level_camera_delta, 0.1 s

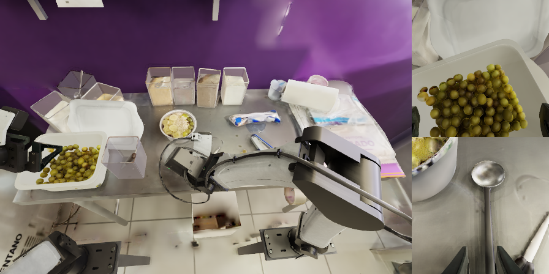R 3 587 309, -2 67 74, 100 2 1, 23. L -407 429 247, 19 71 68, 97 -2 -26, 98. Camera 623, 3 84 55, 100 -4 0

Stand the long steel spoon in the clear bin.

R505522500496499496501 L500500500500500500501
